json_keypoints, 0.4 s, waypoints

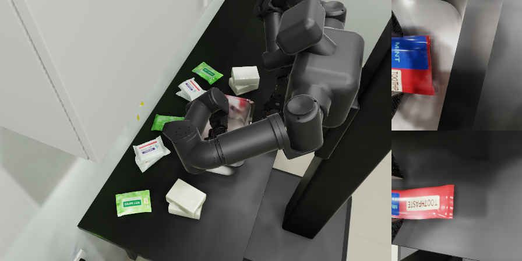R 79 -140 25, -1 24 -97, -100 -5 0, 48. L 253 99 18, -1 0 -100, 93 38 0, 64. Camera 59 803 1167, 23 -55 -80, -92 -39 1
{"right": {"points": [80.7, -168.6, 141.8, 112.8, -138.4, 25.2, 45.4, -141.7, 25.3]}, "left": {"points": [253.7, 98.5, 138.2, 291.8, 114.8, 18.0, 214.1, 83.0, 18.3]}}

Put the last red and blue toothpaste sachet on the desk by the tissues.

{"right": {"points": [95.7, -186.3, 190.4, 130.5, -158.4, 73.8, 62.8, -146.9, 76.6]}, "left": {"points": [254.0, 99.3, 213.5, 282.1, 110.9, 93.6, 226.6, 88.0, 93.4]}}
